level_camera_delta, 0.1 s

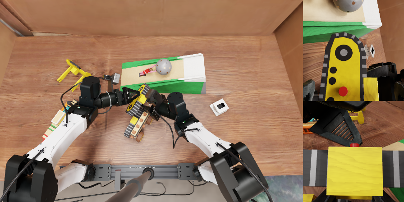R -36 720 241, -82 39 42, 47 3 88, 32. L -79 677 263, 85 39 35, 48 -84 -23, 83. Camera 850, 0 95 33, 100 0 0

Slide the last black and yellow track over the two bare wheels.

R499495503502500501468 L491492492503502499501
